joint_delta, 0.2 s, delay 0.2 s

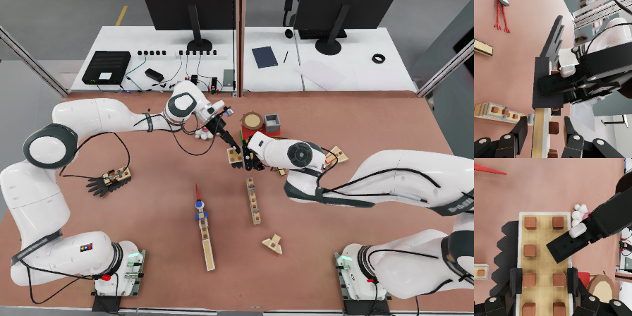R joints 29 1 19 -135 -32 170 -29, 413 -41 267, 44 36 -82, 83 18 53, 71. L joints 16 52 -64 -96 -19 117 32, 418 6 276, -60 -66 -46, -52 -11 84, 46. Camera 1 -1 1046, 44 1 -90, 1 -100 -1

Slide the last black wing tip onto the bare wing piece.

R500495494493497501499461 L504498498498499497501501
